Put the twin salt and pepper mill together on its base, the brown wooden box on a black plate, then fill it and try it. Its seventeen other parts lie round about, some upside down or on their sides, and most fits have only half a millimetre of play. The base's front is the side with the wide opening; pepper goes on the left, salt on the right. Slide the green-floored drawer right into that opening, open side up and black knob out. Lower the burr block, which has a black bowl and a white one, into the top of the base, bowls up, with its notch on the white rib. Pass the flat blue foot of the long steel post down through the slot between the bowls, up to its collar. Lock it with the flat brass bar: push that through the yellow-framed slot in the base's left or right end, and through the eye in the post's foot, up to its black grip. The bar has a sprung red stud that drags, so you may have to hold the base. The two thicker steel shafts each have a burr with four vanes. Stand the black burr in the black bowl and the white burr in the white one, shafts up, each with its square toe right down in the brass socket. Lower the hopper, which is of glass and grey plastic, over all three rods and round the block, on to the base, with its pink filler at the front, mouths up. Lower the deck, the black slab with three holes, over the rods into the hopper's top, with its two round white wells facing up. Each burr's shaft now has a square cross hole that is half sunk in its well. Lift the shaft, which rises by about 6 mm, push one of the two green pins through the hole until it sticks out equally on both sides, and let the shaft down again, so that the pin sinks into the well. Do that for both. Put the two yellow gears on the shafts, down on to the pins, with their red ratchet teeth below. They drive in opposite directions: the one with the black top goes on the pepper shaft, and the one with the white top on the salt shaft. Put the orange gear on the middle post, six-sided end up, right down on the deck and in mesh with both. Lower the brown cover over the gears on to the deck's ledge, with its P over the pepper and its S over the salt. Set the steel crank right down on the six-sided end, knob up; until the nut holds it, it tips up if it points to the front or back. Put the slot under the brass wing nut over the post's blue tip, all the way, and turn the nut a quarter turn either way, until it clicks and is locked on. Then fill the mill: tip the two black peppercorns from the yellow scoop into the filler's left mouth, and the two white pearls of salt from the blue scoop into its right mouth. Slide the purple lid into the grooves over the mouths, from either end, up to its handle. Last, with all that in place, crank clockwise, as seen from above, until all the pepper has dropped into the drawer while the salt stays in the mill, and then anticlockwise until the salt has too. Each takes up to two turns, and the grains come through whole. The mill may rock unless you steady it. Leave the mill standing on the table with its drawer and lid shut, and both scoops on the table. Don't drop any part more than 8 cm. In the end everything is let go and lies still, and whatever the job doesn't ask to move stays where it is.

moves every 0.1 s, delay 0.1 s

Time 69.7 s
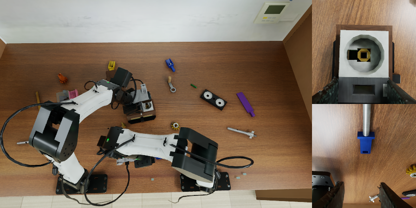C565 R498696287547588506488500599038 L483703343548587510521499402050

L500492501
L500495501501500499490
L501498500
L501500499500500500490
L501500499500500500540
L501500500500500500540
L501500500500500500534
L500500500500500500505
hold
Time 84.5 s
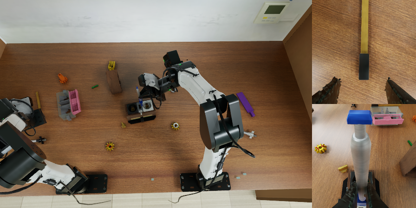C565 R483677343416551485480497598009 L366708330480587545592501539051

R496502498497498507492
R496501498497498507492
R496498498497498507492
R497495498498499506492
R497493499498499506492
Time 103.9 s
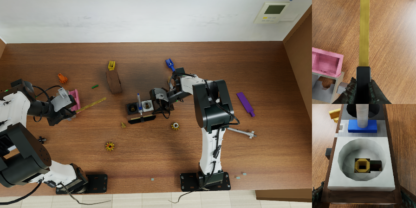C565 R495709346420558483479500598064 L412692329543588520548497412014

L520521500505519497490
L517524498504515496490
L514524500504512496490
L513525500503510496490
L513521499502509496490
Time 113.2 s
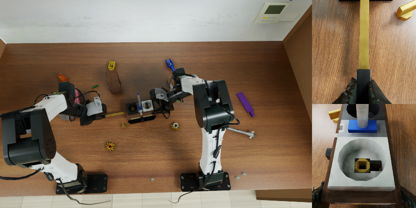C565 R495709346420557483479500598064 L439711333553584513520502402014

R497498498 L514500500
R497498498 L513500500
R497499498 L511500500498499502500
R497498498 L511500500
R497498498 L512500500
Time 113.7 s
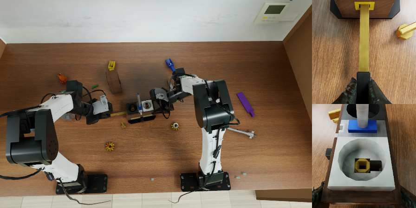C565 R495709346420557483480500598064 L445710335554583512520501402014

R497498498 L513500500
R497498498 L514500500
R497498498 L513500500
R497498498 L514500500
R497498498 L513500500
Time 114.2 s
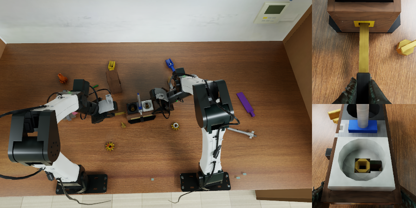C565 R495709346420557483480500598064 L450710336554584512520501402014

R497498498 L514500500
R497498498 L514500500
R497498498 L515500500499500501500
R497498498 L516500500
R497498498 L516500500
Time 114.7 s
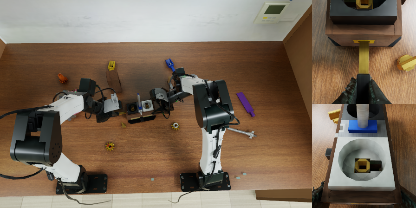C565 R495709346420557483480500598064 L455710337553584513520502402014

R497498498 L516500500
R497498498 L515500500
R497499499 L513500500
R497498499 L513500500
R497498499 L513499500
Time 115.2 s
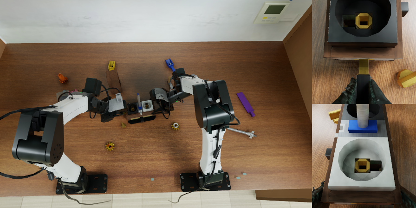C565 R495709346420557483480500598064 L460710338553584513520503402014

R498499499 L513499500
R498499499 L511499500
R498498499 L509499500
R498499499 L507499499
R498498499 L506499499
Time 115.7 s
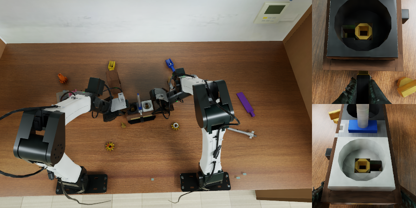C565 R495709346420557483480500598064 L462710338553584513520502402014

R498498499 L506499499
R498498499 L506499499
R497499499 L506500499
R498498499 L506499499
R498499499 L506499499
R497499499 L506500499
R498499499 L506500499
R498498499 L506499499
R498498499 L506499499
R498499499 L506499499
R497498499 L503501500498500502500
R498498499 L500502500497499503500
R498498499 L503502500498500502500
R498499499 L505500501
R498498499 L507500501498501501500
R498498499 L510500500
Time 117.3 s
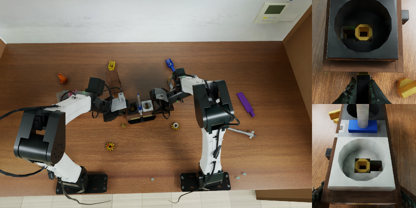C565 R495709346420557483480500598064 L462710338553584513520502402014

R498499499 L509500500
R498499499 L510500500
R498499499 L512499499
R498499499 L513499499499501501500
R498499499 L512499499
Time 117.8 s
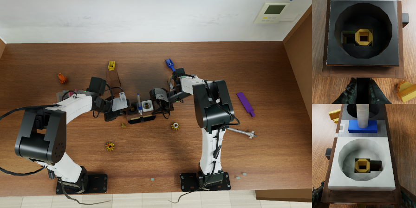C565 R495709346420557483480500598064 L463711338553584512521501402014

R498499499 L512499499
R498498499 L512499499
R498499499 L512499499
R498499499 L512499499
R498499499 L512499499
R498498499 L512499499
R498498499 L512499499
R498499499 L512499499
R498499499 L512499499
R498498499 L512499499
R498498499 L512499499
R498499499 L512499499
R498499499 L506500500499501501500
R498499499 L502502500499500502500
R498499499 L501502500499500503500
R498498499 L503501500
R498499499 L506501500499500501500
R498499499 L508500500
R498499499 L511500499499501500500
R498499499 L514499499
R498499499 L517499500
R498499499 L517499500
R498499499 L517499500
R498499499 L517499499
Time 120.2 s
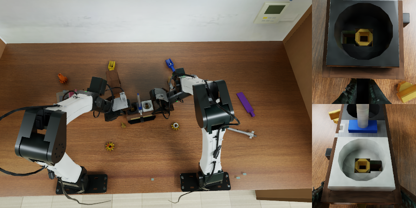C565 R495709346420557483480500598064 L463711338552585512521501402014

R498499499 L517499499
R498499499 L517499499
R498498499 L517499499499502498500
R498498499 L517499499499502498500
R498499499 L517499499499502498500
R498499499 L517499499499502498500
R498498499 L517499499499502498500
R498499499 L517499499499502498500
R498499499 L517499499499502498500
R498499499 L517499499499502498500
R498498499 L517499499499502498500
R498498499 L509500500499501499500
R498499499 L503501500499500501500
R498499499 L501502500
R498499499 L504501500
R498498499 L506500500499501500500
R498499499 L509500500
R498499499 L512500500499502499500
R498499499 L513499500
R498499499 L516499500
R498498499 L519499500499502498500
R498499499 L520499500499502498500
R498499499 L520499500499502498500
R498499499 L520499500499502498500
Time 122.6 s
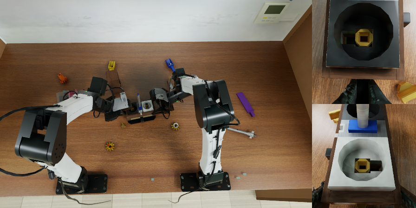C565 R495709346420557483480500598064 L463711338551585513521502402014

R497499499 L520499500499502498500
R498499499 L519499500499502498500
R498499499 L519498500499502498500
R497498499 L519499500499502497500
R498499499 L519498500499502497500
R498499499 L519498500498502497500
R497499499 L519499500498502497500
R498499499 L519498500499502497500
R498499499 L519498500499502497500
R497498499 L519498500498502497500
R498499499 L519499500498502497500
R498499500500499501490 L515499500499502498490
R498499500 L512499500
R499499500 L509499500499501498490
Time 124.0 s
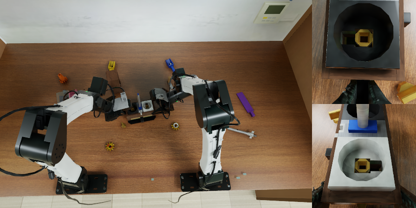C565 R495709346420558483480500598064 L463711338551585513521502402014

L506499501
L503499501500500499490
R499499500500500500490 L501500501
R500499500 L499500501
R500499500500500500528 L499500500500500500529
R500500500500500500528 L499500500500500500529
R501499501500500500518 L497501502500499502520
R506499505 L493503504501498504500
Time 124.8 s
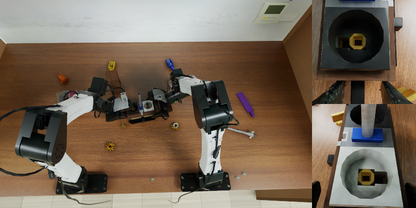C565 R493710344420558481478501597090 L465710337555583511519500402041

R506499505 L492504505501498505500
R505499504 L491504505501498506500
R504499505 L491504505501498506500
R503499504 L491504505501498506500
R502499503 L492503505502498505500
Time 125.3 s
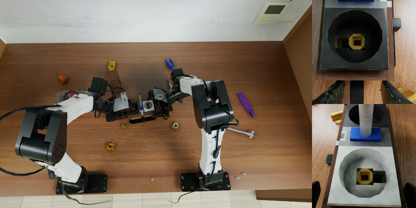C565 R494710345420558482479501598091 L466710337555583510519499402041

R501499503 L492503505502498505500
R500499502 L494502504501498504500
R500499502 L495501504501498503500
R500499502 L497499503
L499499502
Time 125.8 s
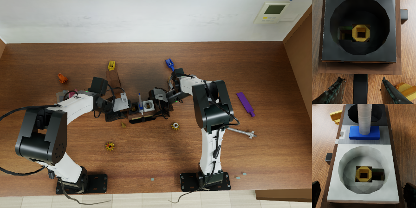C565 R494709345420558482479501598091 L464711338551585512520501402041

L500498502
L500498502
L501498501
L501498502
L501498501
L501498501
L500498501
L500498501
L501498501
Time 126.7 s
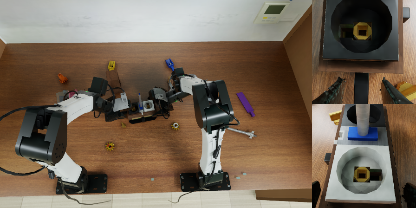C565 R494709346420558482479500598091 L464711338551585512521501402041

R507495501 L496491501
R514490503500501500500 L492483500
R526477507 L484467497500499499500
R533466509503500500500 L476454497502498499500
R538469507507500496495 L474461499501494498500
R539478503511500491495 L476475499498490497500
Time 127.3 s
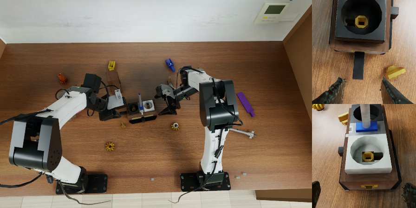C565 R504703346420557480482509598090 L458702336550586511526497403041

R530486498510499489500 L483491496496491498500
R532493492508501485493 L483495493493488498500
R537499486505502481493 L481493492492485497500
R534502484502503482500 L482494492492486497500
R537504483501504480494 L482495491492485497500
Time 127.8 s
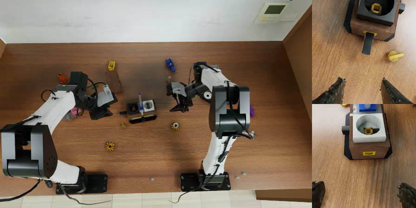C565 R517698346428569489486502599080 L449697335549586514541492409041

R540506480500504479494 L481495490491484497500
R536505482499504481500 L484496490492486498500
R538504482499505480495 L483497490491485498500
R540505480499506479495 L481498489490484497500
R536505481498506481500 L482498491491486498500
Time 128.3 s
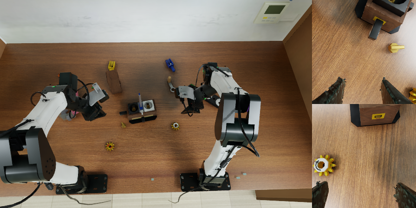C565 R531699342444582494492502600072 L442696333548587515557482420041

R538504481498507480500 L481497491492485498500
R541506480497507479500 L479496491491483498500
R535505482498506482500 L482495493493486498500
R538504482498507481495 L481495493492485498500
R541504480497508479495 L478495493491483499500
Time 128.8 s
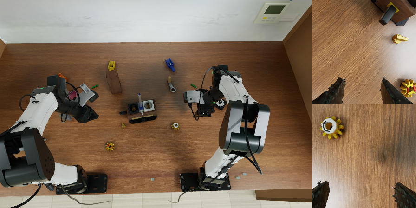C565 R544700338462592497499503600070 L434695330547587514571472436041

R533503483498507482500 L482496495493486499500
R535503483498507481500 L481497494493485499505
R538504481497508480500 L477497492491483499505
R544504480497509478500 L472497490489479499500
R546504480497510477500 L471498491488478499500
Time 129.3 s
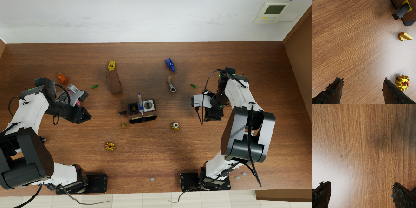C565 R557701334481598497508505600067 L426694328546587515582464456046

R545503480497509477500 L471500490487478499500
R544502480497509477500 L470501490486478499500
R543501481497509478500 L470503489485478499500
R542501481496509479500 L470504489485478498500
R539501481496509480500 L471505489486478498500
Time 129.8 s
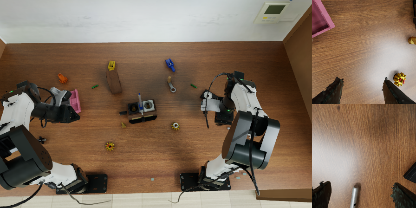C565 R573702329503600495519504598067 L414692325544588516590458488046

R536501482496508480500 L471505488486478498500
R534500483497508481500 L471505487485478498500
R532499483497507482500 L471505488485478498500
R529499483497507484500 L471506488485478498500
R526498484497506485500 L471506487485478498500
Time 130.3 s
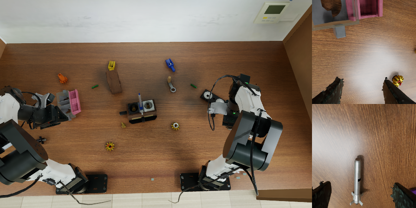C565 R585703325521597491528503596067 L402693321542589515587455521046

R523498486497506486500 L471506487484478498505
R521499486497506487500 L472507487484478498505
R518500487498505489500 L472507486484477498500
R515502487497504490500 L472508485484477498500
R513502488497504491500 L471508485484477498500
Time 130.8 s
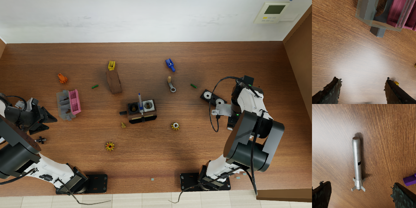C565 R592703323532594488533500594067 L390694318541591513575459552050

R512502489497504492500 L472508486484477497500
R511505489497503493500 L472509485484477497500
R509508489497503494500 L472509485484477497500
R507510489497502495500 L473510485484477497500
R506512489497502496500 L473510485484477497500
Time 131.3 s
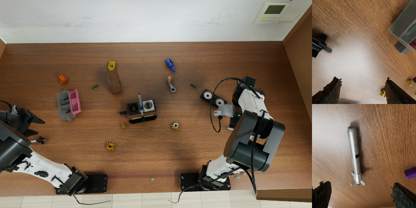C565 R595703323536593488535498594067 L378695315540591511554468578050

R505512489497501496500 L473510484484477497500
R505512489496501497500 L473511484484477497500
R504511489496501497500 L473511484484477496505
R504510489496501497500 L474512484484477496505
R504508490496500497500 L474512484484477496500
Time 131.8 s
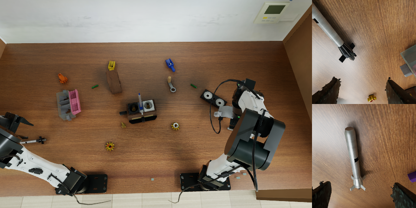C565 R596706322536592488537498593067 L366698311540591509527480594053

R504508490496500497500 L475512484484477497500
R503507490496500497500 L484510487487484497500
R502507490496500497500 L486511487488486497500
R503506490496500497500 L487512487489487497500
R503506490497500497500 L488512487490488497500
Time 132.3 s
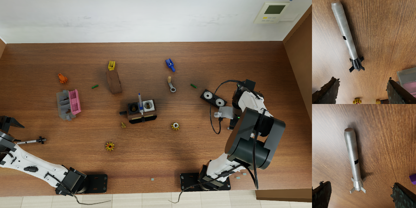C565 R597707322536592487537498593067 L357700309540591507503491600054

R503505490497500497500 L496514489492492497500
R502505490496500497500 L501515491493496497500
R502503493497500497500 L504516493495498497500
R502501496 L505518493495499497500
R501501498 L507519492495500497500
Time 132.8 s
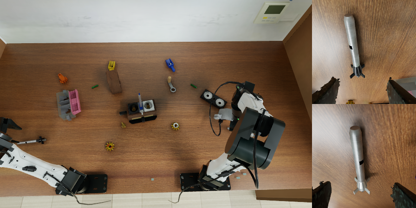C565 R597708320538591485537500593067 L355702308539592507494495600054

L510520492495500495500
L511520491495500495500
L510518491495500495500
L510515491495501495500
L509513491495501496500
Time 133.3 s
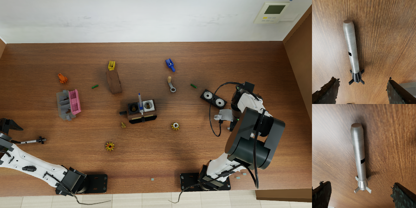C565 R598708319539591484537500593067 L355705308539592507493495600054

L508513491495501496500
L508512491495501496500
L508512491495501496500
L507510493496500496500
L504506495497500498500
L501502498
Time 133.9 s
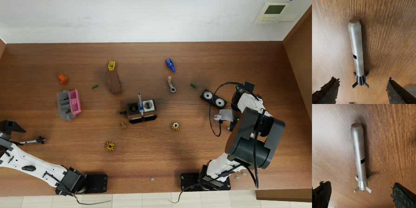C565 R598708319539591484537500593067 L357708306542591504493499600054

L500500499
hold
hold
hold
L503508499501498500500
L505514498501497500500
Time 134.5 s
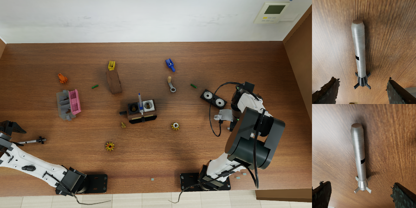C565 R598708319539591484537500593067 L357708306542591503493500600054

L507514497500496499500
L505506499501497500500
L503504501
L502503502
L502503503
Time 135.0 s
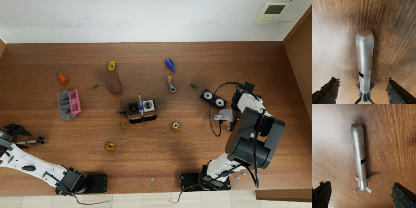C565 R598708319539591484537500593067 L359715304543590503491501600054

L503503503
L503504503
L503504503
L502502504
L502500504
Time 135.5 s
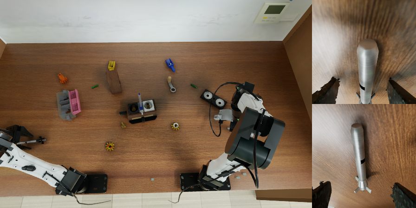C565 R598708319539591484537500593067 L360717304542591503490501600054

L502500504
L502500503
L502500503
L502500504
L502500504
L502500504
L502500503
L502500503
L502500504
L502500503
L502500503
L502499502
L501499502
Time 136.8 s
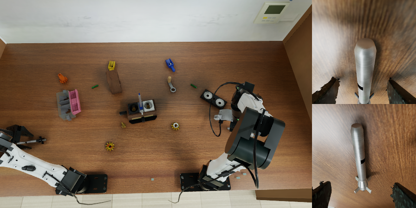C565 R598708319539591484537500593067 L360717305542591505490500599054

L501499501
hold
L501499501500501500460
L501499501500501500460
L500499500499501500465
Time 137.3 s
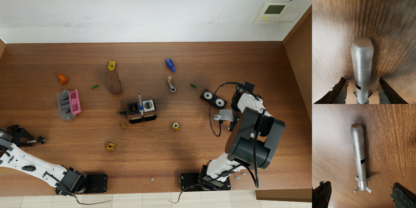C565 R598708319539591484537500593067 L360717305543590506489499599025

L500499499499501500484
L499499499499501500489
L498500500500501500489
L498500500500501501489
L498500500
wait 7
L500482500500501501490
L502464500500503502490
L511455504504508506490
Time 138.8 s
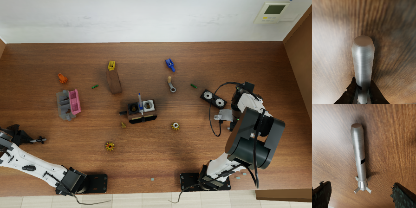C565 R598708319539591484537500593067 L361716305544590503490501600012

L516452511509512512490
L526455512511516514490
L533465510510518513490
L535473508510518511490
L536476507510518511490
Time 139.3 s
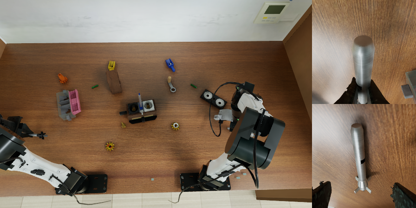C565 R598708319539591484537500593067 L369701309530595504510493599012

L535478507511518511490
L536480507511518511490
L536482507511518510490
L536484507511519509490
L536485507512519509490
